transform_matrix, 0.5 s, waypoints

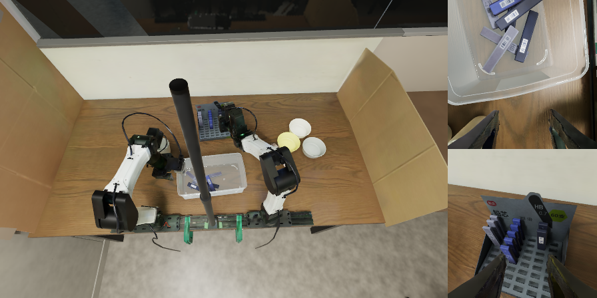R 468 -60 178, 81 38 -44, 36 -92 -12, 39. L 188 174 146, -8 -29 -95, -99 11 5, 47. Camera -166 -43 1007, 48 -2 -88, -4 -100 0
right matrix: 0.452 0.365 0.814 0.468 0.061 -0.923 0.380 -0.060 0.890 -0.122 -0.439 0.178; gripper: 0.039
left matrix: -0.090 -0.992 -0.085 0.188 -0.949 0.112 -0.293 0.174 0.301 0.054 -0.952 0.146; gripper: 0.047

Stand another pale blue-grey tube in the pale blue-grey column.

right matrix: 0.060 0.724 0.687 0.364 0.149 -0.687 0.711 -0.140 0.987 0.059 -0.149 0.234
left matrix: -0.532 -0.835 0.140 0.236 -0.828 0.547 0.121 0.091 -0.178 -0.052 -0.983 0.096; gripper: 0.039
